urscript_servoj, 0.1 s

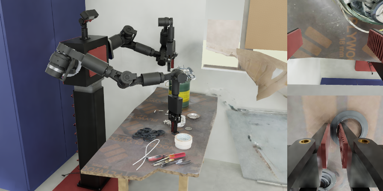R joints -22 91 74 -35 29 93 -18, 543 -47 16, 0 0 -100, 80 -59 0, 12. L joints 36 53 -90 -111 -79 143 -68, 373 472 247, 1 2 -100, 1 -100 -2, 86. Camera 939 -1676 849, -32 88 -34, 94 34 0
servoj([-0.3828, 1.5855, 1.2966, -0.6096, 0.5007, 1.6146, -0.3205]) # right
rq_move(219) # right
servoj([0.6339, 0.9280, -1.5668, -1.9312, -1.3781, 2.4881, -1.1936]) # left
rq_move(0) # left

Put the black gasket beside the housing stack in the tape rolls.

servoj([-0.3791, 1.5876, 1.2974, -0.6020, 0.4980, 1.6130, -0.3220]) # right
rq_move(250) # right
